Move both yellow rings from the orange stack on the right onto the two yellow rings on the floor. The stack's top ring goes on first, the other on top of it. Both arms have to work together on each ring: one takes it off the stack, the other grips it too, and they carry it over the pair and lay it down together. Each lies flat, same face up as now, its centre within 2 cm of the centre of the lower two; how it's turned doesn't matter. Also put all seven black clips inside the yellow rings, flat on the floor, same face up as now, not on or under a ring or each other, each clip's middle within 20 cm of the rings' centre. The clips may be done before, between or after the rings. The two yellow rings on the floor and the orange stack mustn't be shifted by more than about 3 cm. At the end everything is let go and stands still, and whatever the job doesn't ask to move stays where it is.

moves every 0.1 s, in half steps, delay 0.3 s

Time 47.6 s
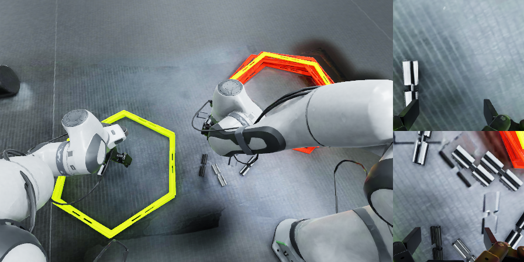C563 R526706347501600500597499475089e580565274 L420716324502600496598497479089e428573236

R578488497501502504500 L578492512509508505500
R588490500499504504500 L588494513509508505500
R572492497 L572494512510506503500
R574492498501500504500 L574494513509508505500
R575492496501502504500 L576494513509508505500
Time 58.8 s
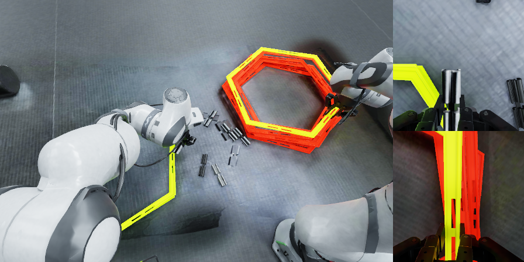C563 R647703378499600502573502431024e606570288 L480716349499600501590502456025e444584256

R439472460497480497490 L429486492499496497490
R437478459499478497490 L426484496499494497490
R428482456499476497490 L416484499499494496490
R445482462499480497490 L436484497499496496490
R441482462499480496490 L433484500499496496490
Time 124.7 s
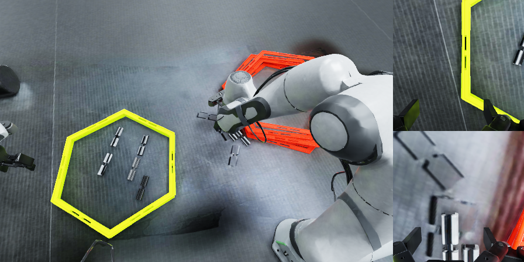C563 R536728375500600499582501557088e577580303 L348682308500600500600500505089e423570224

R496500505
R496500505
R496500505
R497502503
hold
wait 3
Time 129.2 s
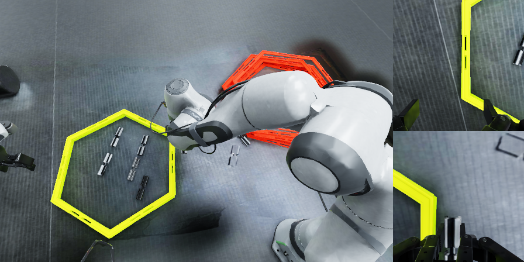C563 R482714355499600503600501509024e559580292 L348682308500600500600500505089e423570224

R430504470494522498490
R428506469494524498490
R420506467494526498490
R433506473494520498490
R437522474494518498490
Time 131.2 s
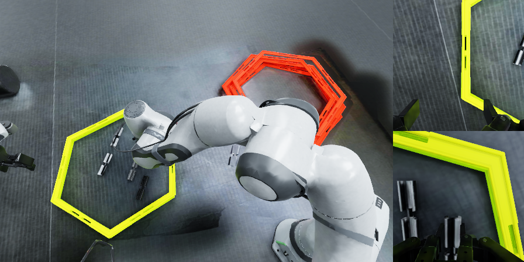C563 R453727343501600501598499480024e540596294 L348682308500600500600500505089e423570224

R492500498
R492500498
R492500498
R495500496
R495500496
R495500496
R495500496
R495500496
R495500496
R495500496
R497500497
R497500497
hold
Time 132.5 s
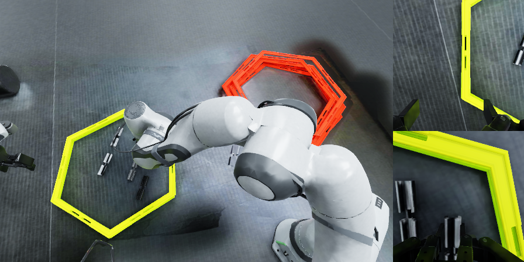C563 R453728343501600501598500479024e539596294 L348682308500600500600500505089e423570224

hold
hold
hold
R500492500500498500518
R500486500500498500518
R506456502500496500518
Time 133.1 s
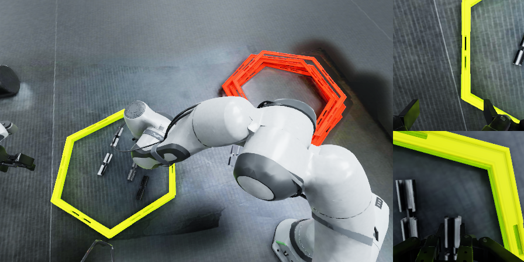C563 R452729343500600500598500479024e539596294 L348682308500600500600500505089e423570224

R512428502500494500510
R555408511498482499500
R597396518499470497500
R628416519497468495500
R644442516497468495500
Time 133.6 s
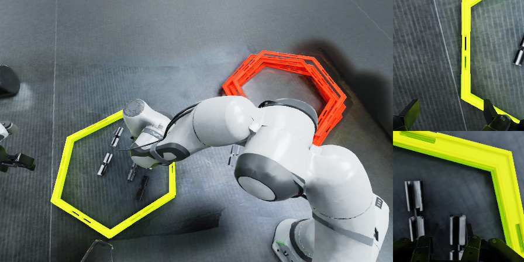C563 R451724344498600501598502481042e542594294 L348682308500600500600500505089e423570224

R643466505495470494500
R610482490495476496500
R602486490496476499500
R597488493497474501500
R605488499497470501500
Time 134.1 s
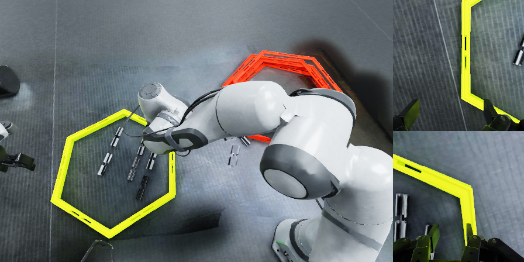C563 R470714352500600501600500497042e551585293 L348682308500600500600500505089e423570224

R591486497499476502500
R594484500499476502500
R597482499499474502500
R604484501499472502500
R587484496499476502500
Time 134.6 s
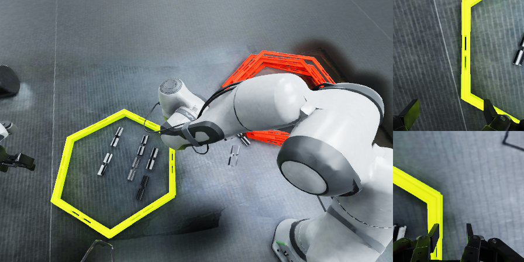C563 R484715356500600500599500510042e558580292 L348682308500600500600500505089e423570224

R591484497499476502500
R593484498499474502500
R601486500499472502500
R585486497500476500500
R589486498500476500500
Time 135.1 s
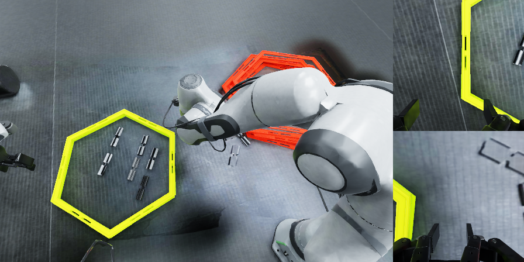C563 R498714360500600500597500523042e564577292 L348682308500600500600500505089e423570224

R590486499500474500500
R600486502501472503500
R584486499501476503500
R590486501502476501500
R592486502502474501500
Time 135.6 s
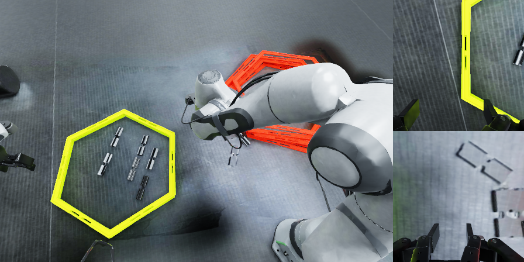C563 R513714364500600499593500536042e570574291 L348682308500600500600500505089e423570224

R599486504500472500500
R584486499500478500500
R585488502502480501500
R582490500502480501500
R580492498502482501500
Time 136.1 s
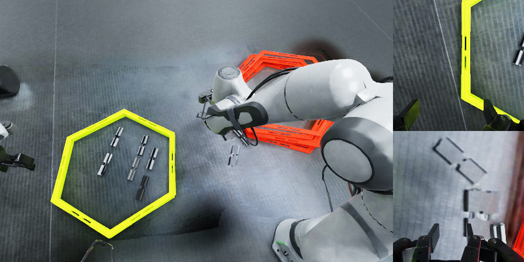C563 R528714368500600499588500548042e575573291 L348682308500600500600500505089e423570224

R575492496502484501500
R553490491501488503500
R543492488501490503500
R537494489500492500500
R535496488500494500500
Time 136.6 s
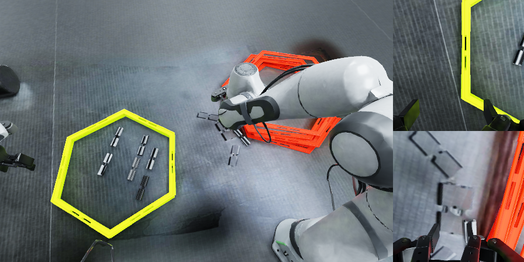C563 R540715371500600500584500555042e579572291 L348682308500600500600500505089e423570224

R535498488
R533498489
R527498488
R521502488
R517508486
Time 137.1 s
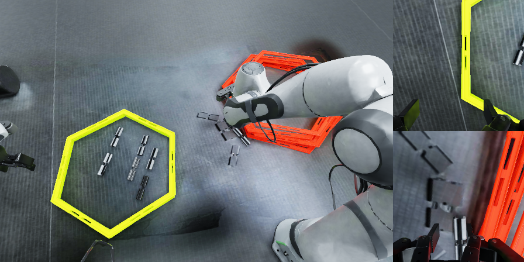C563 R544715372500600499583500556042e580572291 L348682308500600500600500505089e423570224

R515512486
R512510487
R512508489
R512506489
R511504491
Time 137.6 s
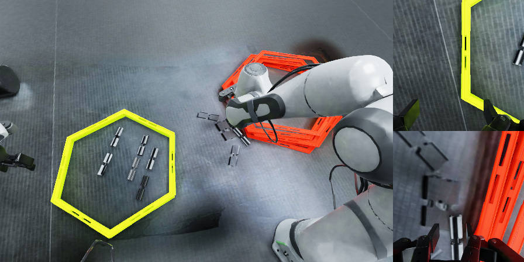C563 R546716372500600499583500556042e580572291 L348682308500600500600500505089e423570224

R511504491
R509502490
R510502488
R510502488
R510502488
R510502488
R510502488
R509502490
R507498492
R502496494
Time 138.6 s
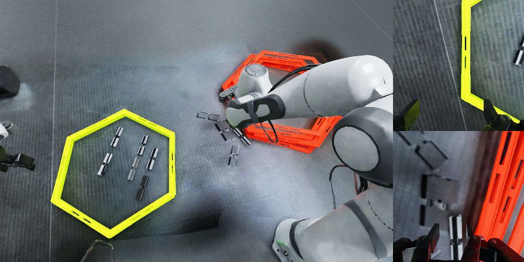C563 R546717371500600499583500556042e580572292 L348682308500600500600500505089e423570224

R497494495
R497494497
R497492497
R497494497
R497494497
R499494497
R499494497
R499494497
R499494497
R499494497
R499494497
R499494497
R501494498
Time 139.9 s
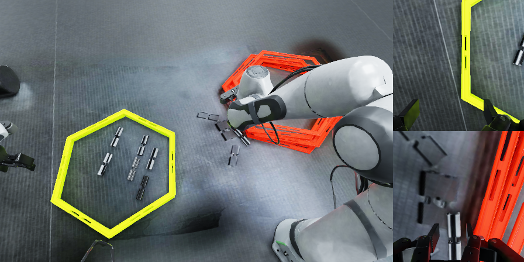C563 R547718371500600499582501557042e581572292 L348682308500600500600500505089e423570224

R501494498
R503496497
R503498497
hold
hold
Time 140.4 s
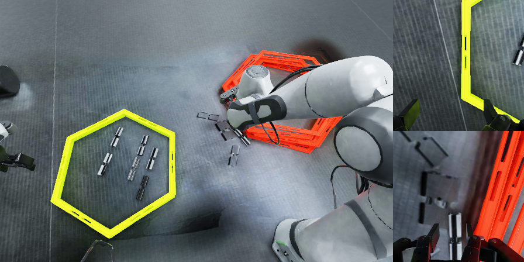C563 R547717371499600500582501557042e581572291 L348682308500600500600500505089e423570224

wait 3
R500506500
R500512500
R500520500
R499524502
R499530504
R498534506
R498538508
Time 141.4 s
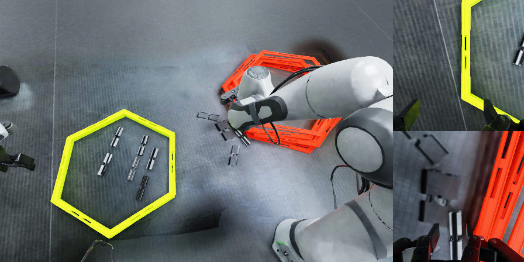C563 R547718370500600499582501557042e581571291 L348682308500600500600500505089e423570224

R497540510
R497540510
R499538510
R498532512
R498530512
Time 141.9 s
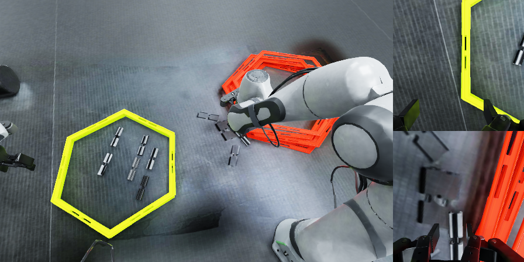C563 R547721369499600499582501557042e580572293 L348682308500600500600500505089e423570224

R498530512
R500528513
R500530513
R500532515
R500530515
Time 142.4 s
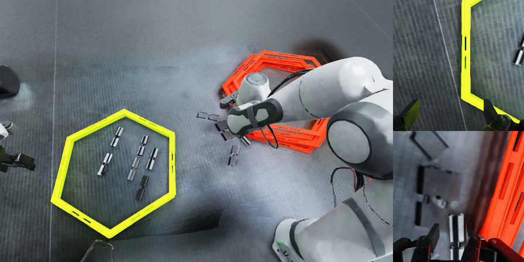C563 R547724369499600499582501557042e580574295 L348682308500600500600500505089e423570224

R500526515
R502522515
R502518515
R501516517
R501514517
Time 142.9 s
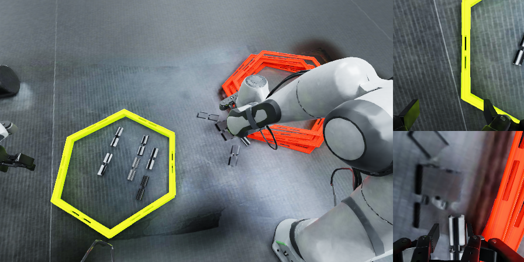C563 R547727368499600499582502557042e579575297 L348682308500600500600500505089e423570224

R501514517
R501514517
R501514517
R501514517
R500514515
R499512510
R496510505
R497504503
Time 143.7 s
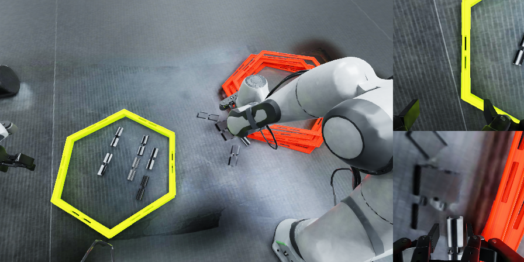C563 R548727370499600499582501558042e579575297 L348682308500600500600500505089e423570224

hold
hold
hold
hold
R501502498501502498460
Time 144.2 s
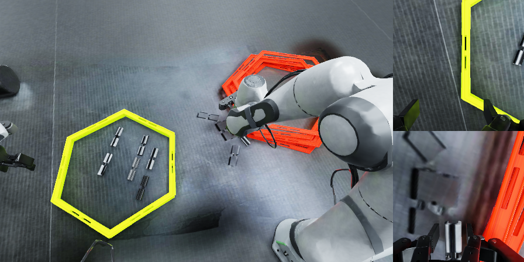C563 R547728371499600499581501558042e579576299 L348682308500600500600500505089e423570224

R501502498500502500460
R501502498500500500462
R498498499500500500472
R498498499500500500476
R498498499500500500476
R498498499500500500476
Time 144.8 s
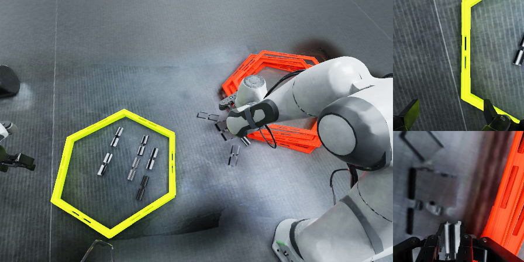C563 R547729371500600500582500558024e579576299 L348682308500600500600500505089e423570224

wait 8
R501486498
R501474498
R501446498
R502420494
R480410477500504500490
R458410460498510499490
R441422446497512501490
R429448432497514501490
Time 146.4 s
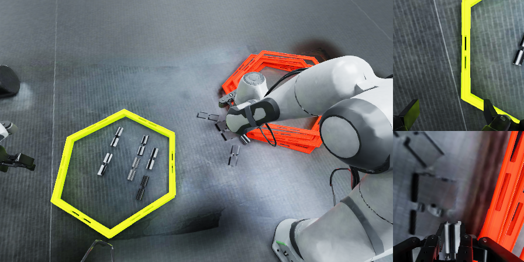C563 R547723373500600501582499557024e579575296 L348682308500600500600500505089e423570224

R427468427496516501490
R425484424496518501490
R444490436496516501490
R446492439496516501490
R443490440496516501490
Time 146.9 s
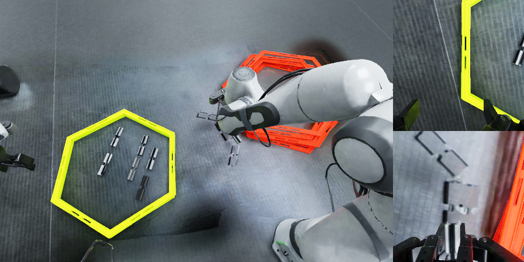C563 R532714366500600502586499550024e577571288 L348682308500600500600500505089e423570224

R434490435496518501490
R446490443496514501490
R442490444496514501490
R440492445496516499490
R432492443496518499490
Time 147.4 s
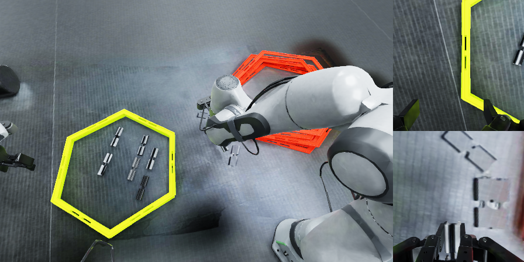C563 R519715357500600501591500542024e574571286 L348682308500600500600500505089e423570224

R444492453496514499490
R439494454496514499490
R437496455496516499490
R428500450496518499490
R440502458497514497490
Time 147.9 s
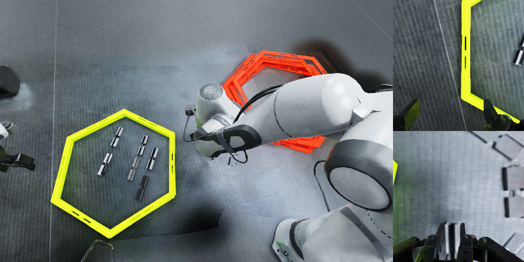C563 R507714349499600501594501533024e570571284 L348682308500600500600500505089e423570224

R438502456497514497490
R436502457497514497490
R426502454495516496490
R441502461495512496490
R437504459495514496490
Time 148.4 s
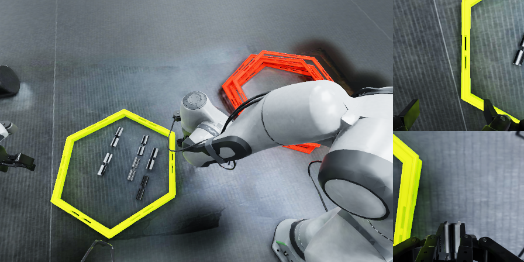C563 R495713341498600502597501524024e566572283 L348682308500600500600500505089e423570224

R433504458497514497490
R426504454497516497490
R439502460497512497490
R435502459497514497490
R433502460497516497490
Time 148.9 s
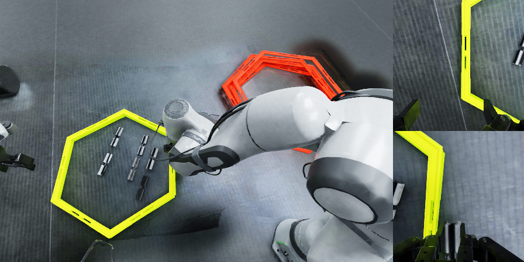C563 R481714334498600502599502514024e561574283 L348682308500600500600500505089e423570224

R426502456495518494490
R441504462495512494490
R437504461495512494490
R433504460497514497490
R423504457497516497490
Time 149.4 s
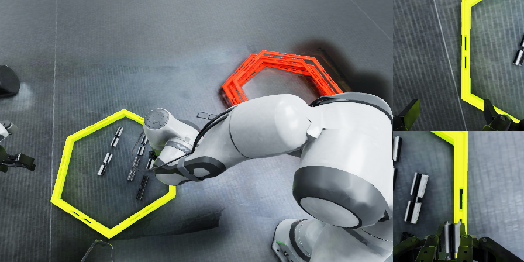C563 R468714325498600501600502505024e555577282 L348682308500600500600500505089e423570224

R438504464497514497490
R437504461497514495490
R432504462497516495490
R425504460497516495490
R437504468497512495490
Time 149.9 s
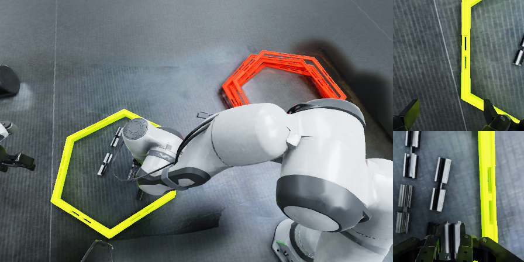C563 R455714318498600501600502496024e548581282 L348682308500600500600500505089e423570224

R435506465497514495490
R434506464497516495490
R424506461499516496490
R437506468499512496490
R439522468499510496490
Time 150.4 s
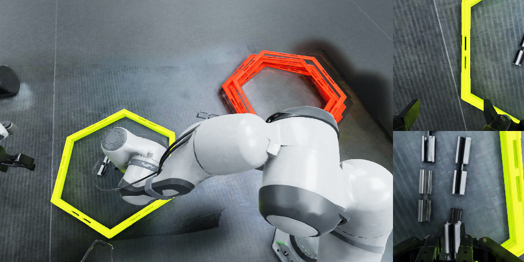C563 R443714310498600501599502486024e541586280 L348682308500600500600500505089e423570224

R445534474497506495490
R450542478497504495490
R455542482
R470540489
R481536494
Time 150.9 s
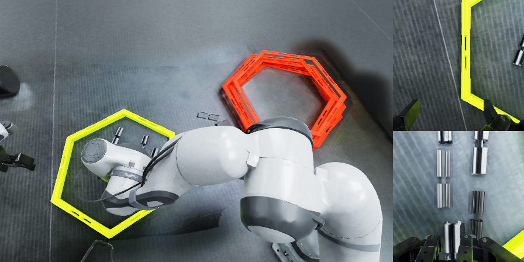C563 R431718304498600501598502481024e534592279 L348682308500600500600500505089e423570224

R490530499
R496524501
R496520501
R496512499
R496512499
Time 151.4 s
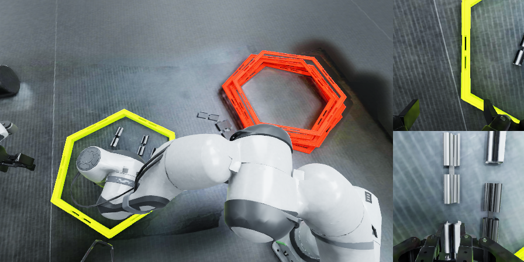C563 R427725302499600501598501480024e529599279 L348682308500600500600500505089e423570224

R496512499
R498516499
R498512499
R496508501
R494504500
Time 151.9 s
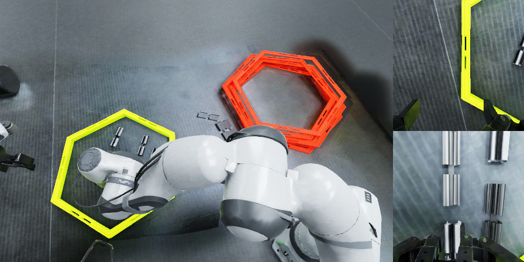C563 R428728302500600501598500480024e528601279 L348682308500600500600500505089e423570224

R494500500
R494500500
R496500499
R496500499
hold
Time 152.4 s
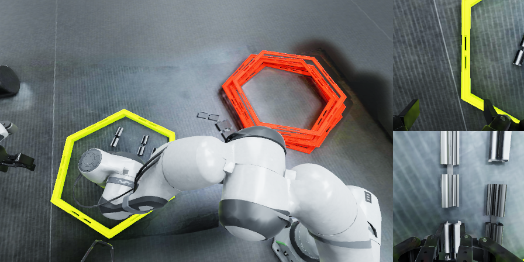C563 R427729302500600501598500480024e528601280 L348682308500600500600500505089e423570224

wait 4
R498494499499502502540
R498488499499502502540
R500464500500502500540
R503440499498500499540
R513398500498500499540
R527362500499500497535
R561346507497500495525
